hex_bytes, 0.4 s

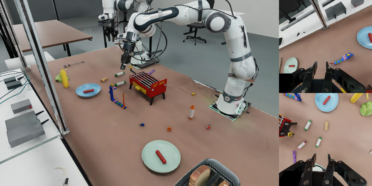R -248 464 1560, 0 100 0, -90 0 44, 36. L -108 496 1059, -28 84 -47, -41 34 85, 26. Camera 806, 0 55 84, 100 0 0

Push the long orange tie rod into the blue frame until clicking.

8008008008008008009285BC82E96978293752DB0A
